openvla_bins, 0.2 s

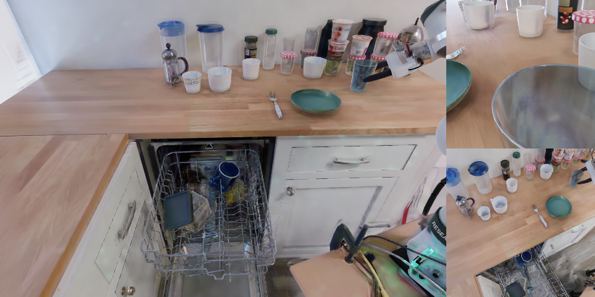R 595 -303 1049, -79 26 56, 34 -57 75, 82. Camera 470, -2 -80 -60

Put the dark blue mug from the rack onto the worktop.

153 119 109 127 128 127 247
